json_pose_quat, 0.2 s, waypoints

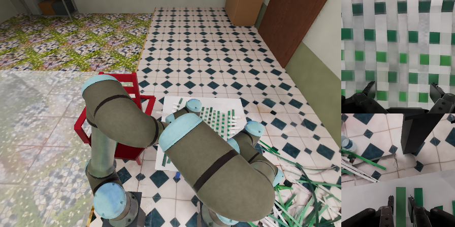R 233 -351 32, -13 2 -99, 20 98 0, 25. L 414 -108 12, 0 0 -100, 98 -21 0, 87. Camera -127 -23 908, 64 4 -77, 4 -100 -1
{"right": {"position": [0.233, -0.351, 0.032], "rotation": [0.068, -0.102, -0.992, -0.005], "gripper": 0.025}, "left": {"position": [0.414, -0.108, 0.012], "rotation": [0.002, -0.777, -0.630, -0.001], "gripper": 0.087}}

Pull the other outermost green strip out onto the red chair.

{"right": {"position": [0.232, -0.350, 0.028], "gripper": 0.026}, "left": {"position": [0.414, -0.107, 0.009], "rotation": [0.003, -0.777, -0.629, -0.001]}}
